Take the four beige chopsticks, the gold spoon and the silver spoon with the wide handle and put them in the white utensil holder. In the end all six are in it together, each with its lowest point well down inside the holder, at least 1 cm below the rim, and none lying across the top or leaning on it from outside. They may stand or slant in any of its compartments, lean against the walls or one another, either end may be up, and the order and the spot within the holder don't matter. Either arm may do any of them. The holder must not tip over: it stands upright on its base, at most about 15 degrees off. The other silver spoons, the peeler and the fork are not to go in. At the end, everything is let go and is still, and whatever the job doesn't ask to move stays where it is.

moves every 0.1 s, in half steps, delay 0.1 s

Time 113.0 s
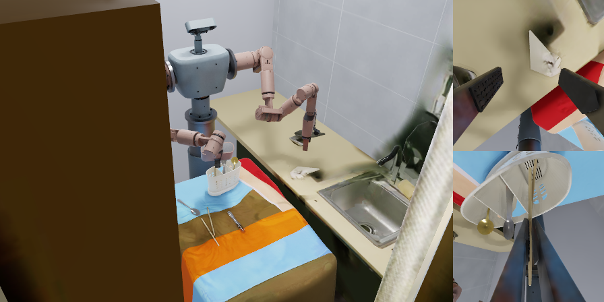C534 R490792652493583556401501487003e434736634 L612795696501600498467499406082e571763723

R501516498500500500514
R500504500500500500514
R500500500500500500506
hold
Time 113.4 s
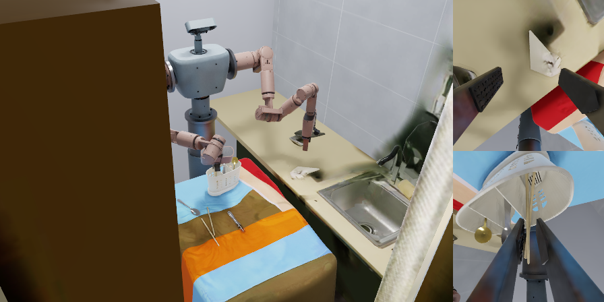C534 R490795651493583556401500487016e434737634 L612795696501600498467499406082e571763723

hold
hold
R499494484494500499500
R499486468486500497500
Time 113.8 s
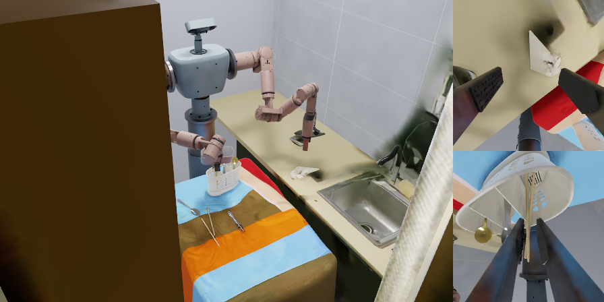C534 R490795651493583555401500487016e433737633 L612795696501600498467499406082e571763723

R495492441467498494500
R493498415451498490500
R489512404441498487500
R487524400437496487500
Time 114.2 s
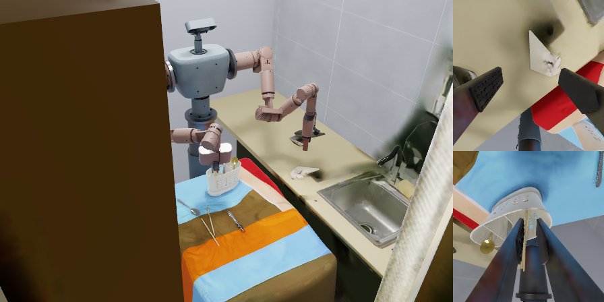C534 R490794637498595530401502486016e428737630 L612795696501600498467499406082e571763723

R486536402436496489500
R486546407437496492500
R485556413437496492507
R484564415436496489507e445558510
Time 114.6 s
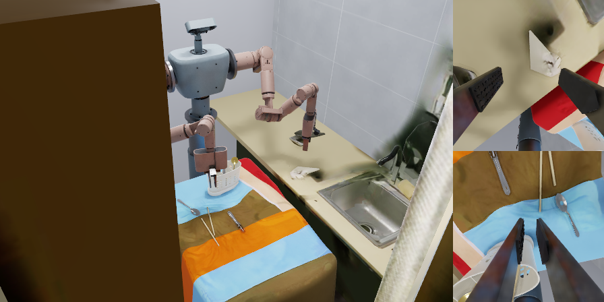C534 R487802616506598482402503483019e417743627 L612795696501600498467499406082e571763723

R483574425441496492500e449566520
R485580438446498494500
R491566466471498499500
R495550488493498501500
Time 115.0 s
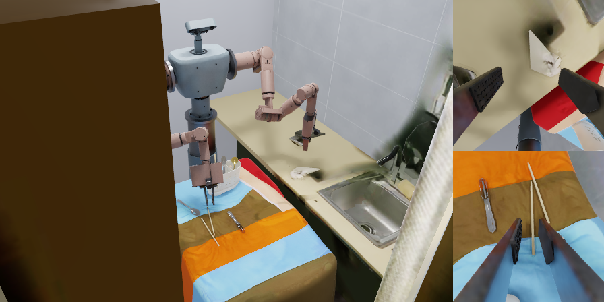C534 R485817601511583445402501481023e408754630 L612795696501600498467499406082e571763723

R498524495
R497508501
hold
hold
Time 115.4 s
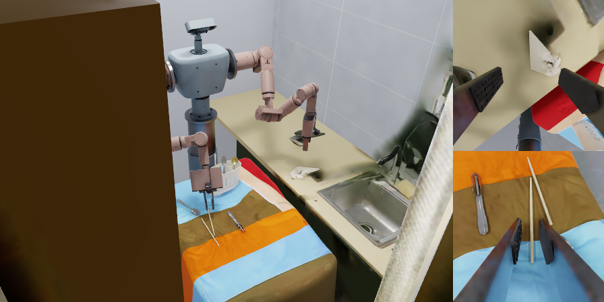C534 R485821600512581443402500480023e406756632 L612795696501600498467499406082e571763723

hold
R497510501
R496520500
R495528502
R495532502
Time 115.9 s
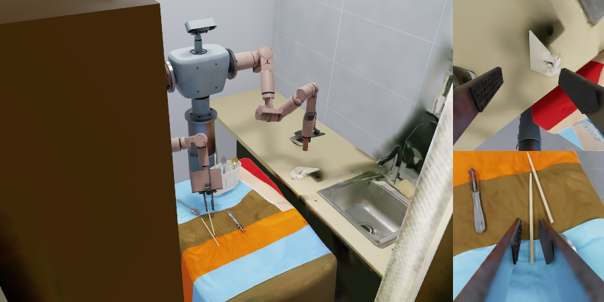C534 R484823600512582444402501480023e406757632 L612795696501600498467499406082e571763723

R495526502
R497518501
R500512500
R500508500
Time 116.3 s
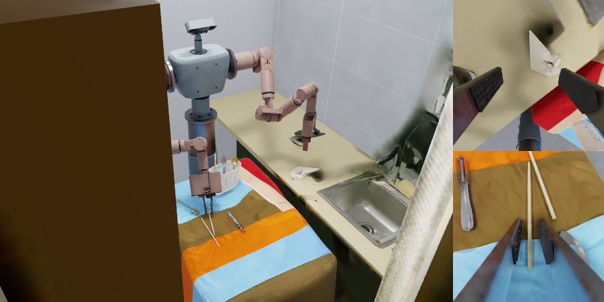C534 R483828600512582444402500480023e405759634 L612795696501600498467499406082e571763723

R500506500
R500506500
R500502500500500500478
R500502500500500500478
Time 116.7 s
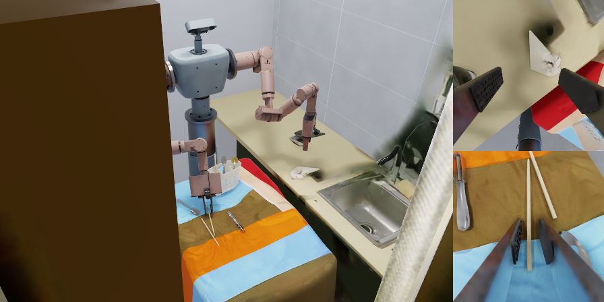C534 R484829600512582443402501480014e405760634 L612795696501600498467499406082e571763723

hold
hold
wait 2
R499484502504500500497
R500466504506500501497
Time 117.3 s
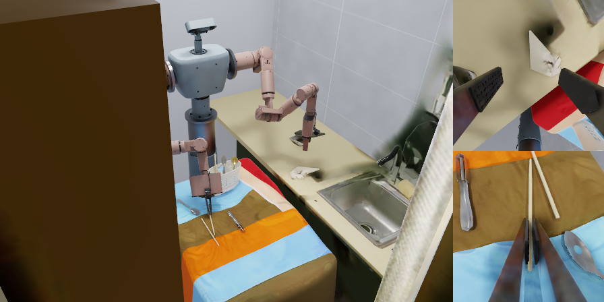C534 R484829600512582444402501480004e405759633 L612795696501600498467499406082e571763723

R500430513519502503497
R502400526534502504497
R505380539543502504497
R507374551549502505497
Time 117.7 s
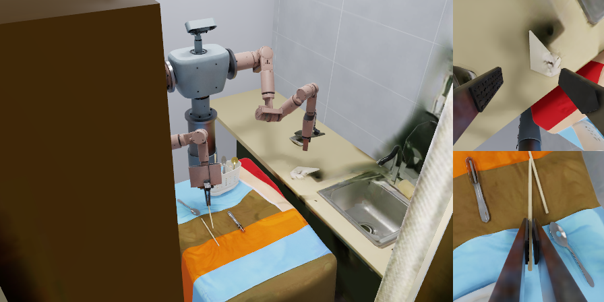C534 R482814606508592461402501481004e408751629 L612795696501600498467499406082e571763723

R508376563554504506497e558436485
R509376568555504507497e564438495
R513382579557504507497
R511388587559504508497
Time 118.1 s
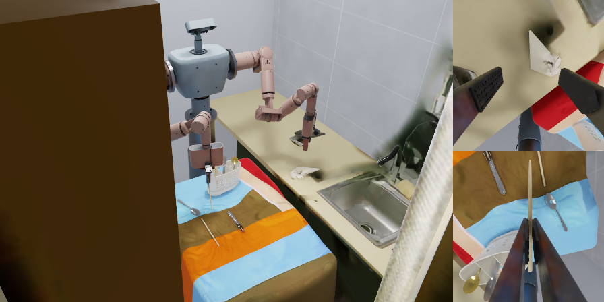C534 R483790619502600499401502484004e419738625 L612795696501600498467499406082e571763723

R511396596561502509497
R510402600561502509497
R509424604556502509497
R509442607552502509497
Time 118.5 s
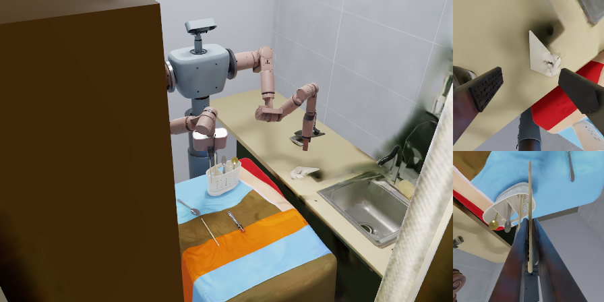C534 R484769639496590542401501487004e431727627 L612795696501600498467499406082e571763723

R507470581535500507497
R505492555520498504497
R502500526510500503497e499504502
R501500507e494496495
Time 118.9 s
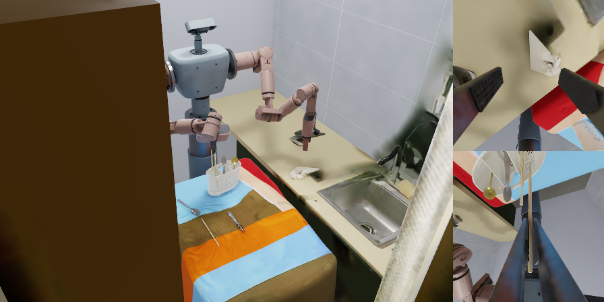C534 R486763654492578562401500487004e436727631 L612795696501600498467499406082e571763723

hold
hold
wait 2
R499510497
R498522495
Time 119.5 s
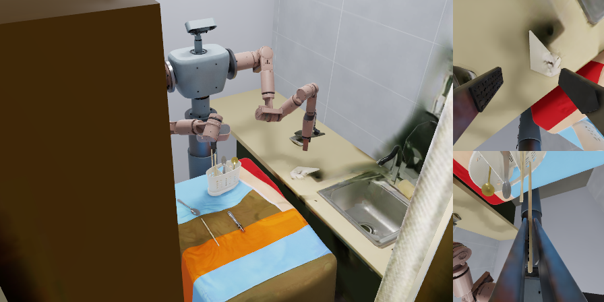C534 R486763655492577563401500487004e436727631 L612795696501600498467499406082e571763723

R497546492
R497564492
R498574490
R498580490
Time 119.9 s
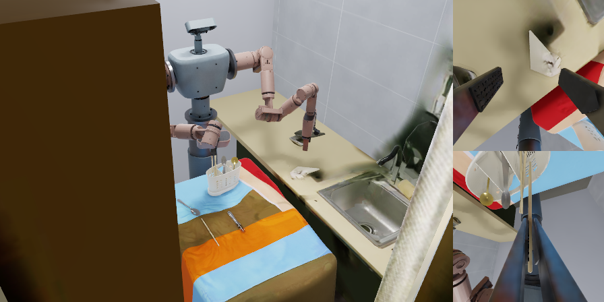C534 R486773653492578563401500487004e434731631 L612795696501600498467499406082e571763723

R498578490
R498572490
R498552495
R499532497
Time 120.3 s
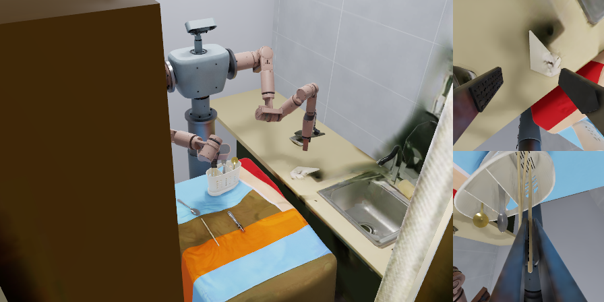C534 R486788651492578563401500487004e433735632 L612795696501600498467499406082e571763723

R498516499500500500514
R500504500500500500513
R500502500500500500505
hold
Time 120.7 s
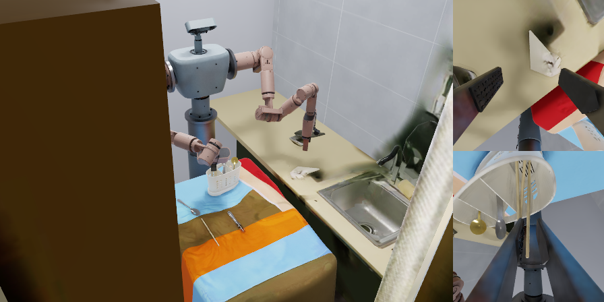C534 R486791651492577563401500488017e432736632 L612795696501600498467499406082e571763723

hold
hold
hold
R500494487493498496500
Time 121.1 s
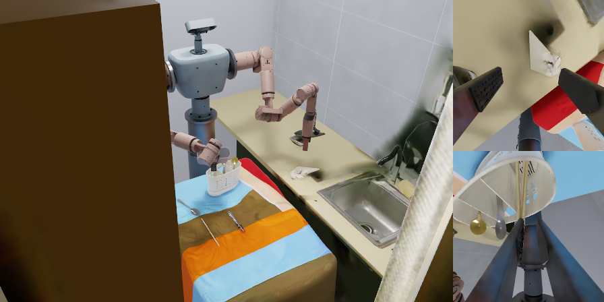C534 R486791651492577563401500488017e432736632 L612795696501600498467499406082e571763723

R501488471488498493500
R498492440473496486500
R496498414460494481500
R492512394450492478500
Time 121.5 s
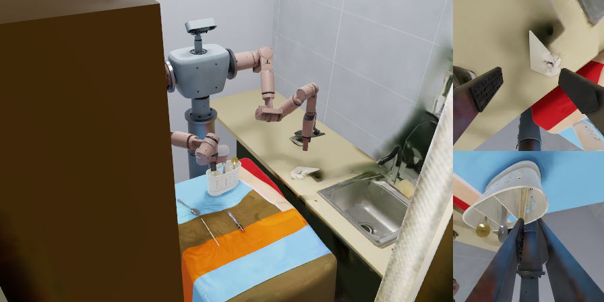C534 R486790642497586551401506484017e428736629 L612795696501600498467499406082e571763723

R493522385444490477500
R490534386443490479500
R487540387442490481500
R485548391442488485505
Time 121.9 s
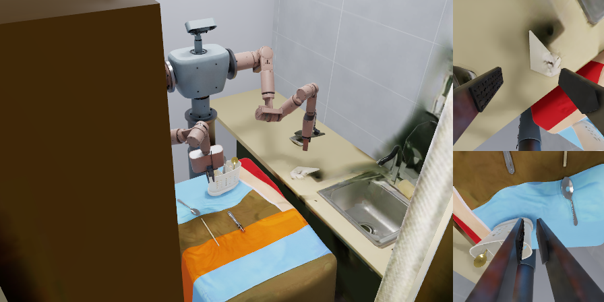C534 R485795618510599512404513474017e414740624 L612795696501600498467499406082e571763723

R484552392442488485505
R486562393441490487500e424558512
R484568397440490489500e429564524
R486572416449492494500
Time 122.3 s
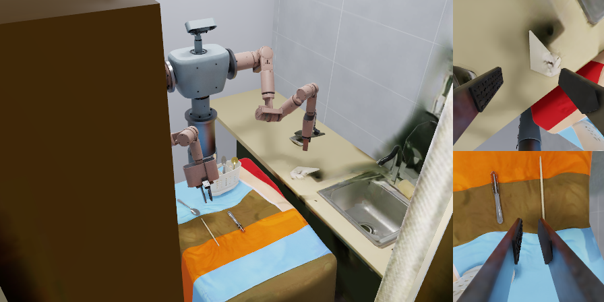C534 R483806594522593469408508461021e399748624 L612795696501600498467499406082e571763723

R487574434459492496500
R491558461479496498500
R496544486
R498522495
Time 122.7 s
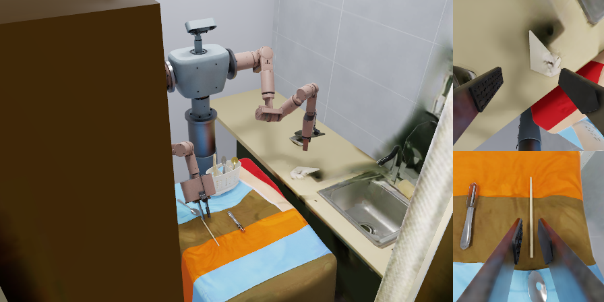C534 R481820583526582449410500455021e390757629 L612795696501600498467499406082e571763723

R498506499
hold
hold
R499510502
R499520502
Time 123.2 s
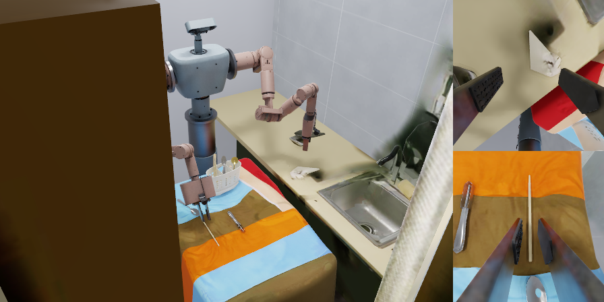C534 R481821582526582449410501456021e390758629 L612795696501600498467499406082e571763723

R497528501
R497530501
R499526502
R499518502
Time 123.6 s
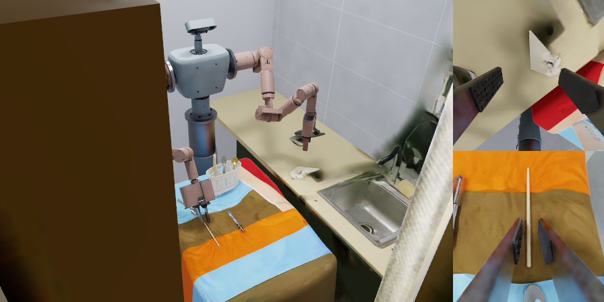C534 R480826581526582449410501456021e389760631 L612795696501600498467499406082e571763723

R499512502
R499510502
R500506500
R500506500
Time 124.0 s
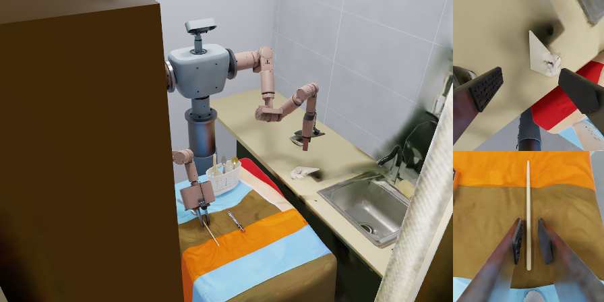C534 R480828581526582449410501456021e389761631 L612795696501600498467499406082e571763723

R500504500500500500479
R500502500500500500479
hold
hold
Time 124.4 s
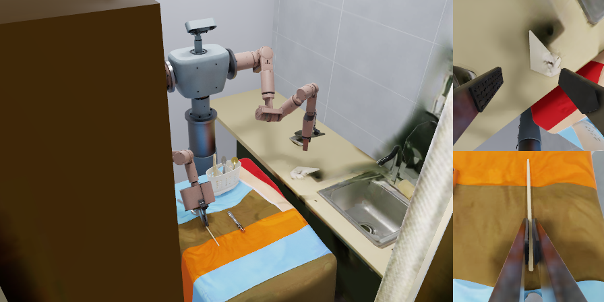C534 R480829581526582449410501456004e389761631 L612795696501600498467499406082e571763723

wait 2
R501482503502500501497
R500466504504500500497
R502434522519504503497
R506406537531506505497
R510388550538506504497
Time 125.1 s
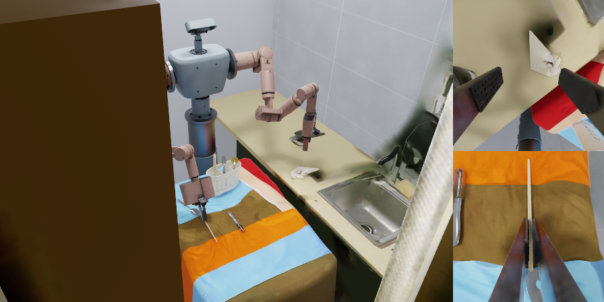C534 R479821586522588457409503458004e392756628 L612795696501600498467499406082e571763723

R515384567545506505497
R518386577545508508497
R520390583547510509497e586440491
R521396590546510511497e589442502
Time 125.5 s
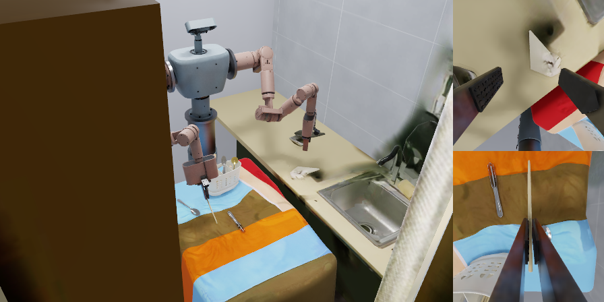C534 R481799601515598487407510466004e405743622 L612795696501600498467499406082e571763723

R521400597548508512497
R520406603547508513497
R519410605548510516497
R521416610548508516497
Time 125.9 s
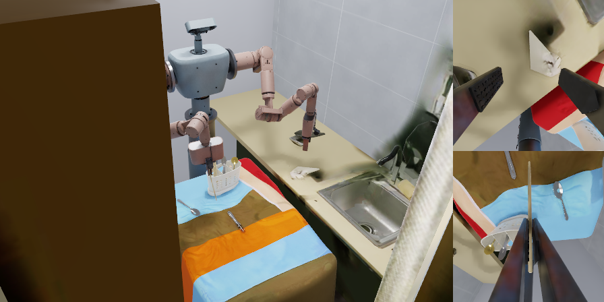C534 R485779621505597522403510478004e422731624 L612795696501600498467499406082e571763723

R521422615547506518497
R518440611544506519497
R519456610541506517497
R514478580527502512497
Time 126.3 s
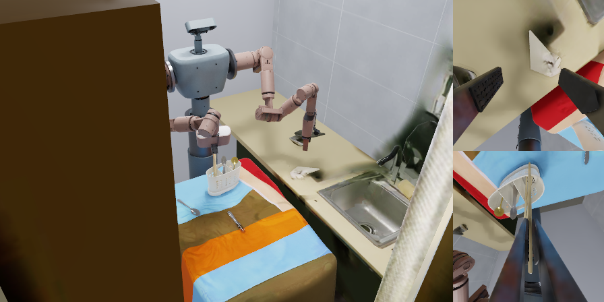C534 R489764644496585553401503487004e436722629 L612795696501600498467499406082e571763723

R511494553517500507497
R505498525507500504497
R501500507
hold
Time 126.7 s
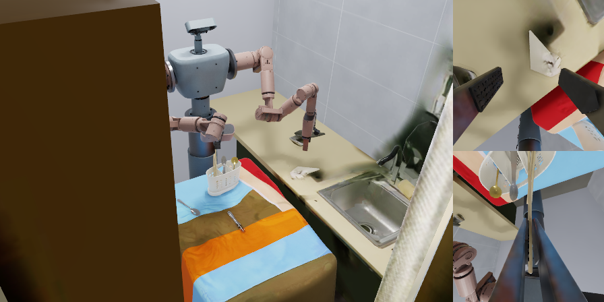C534 R491763654492578562401500487004e440723633 L612795696501600498467499406082e571763723

hold
R499510497
R499522497
R500544496
R500564491
R498576490
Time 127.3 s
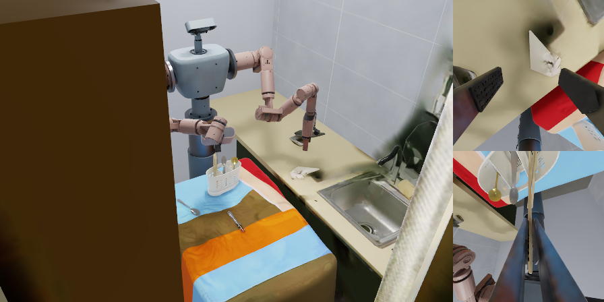C534 R491768654492578562401501487004e440725634 L612795696501600498467499406082e571763723

R500580491
R501576489
R500570491
R501550494
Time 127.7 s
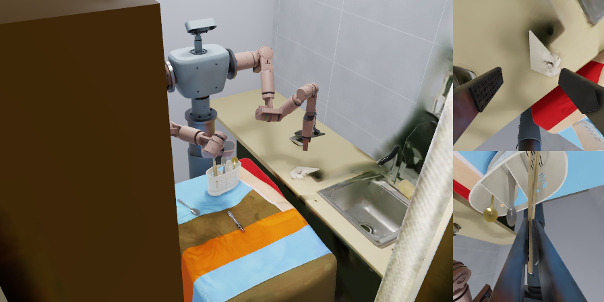C534 R491785651492578562401501487004e439730634 L612795696501600498467499406082e571763723

R500534496
R500516500500500500514
R500504500500500500513
R500500500500500500505
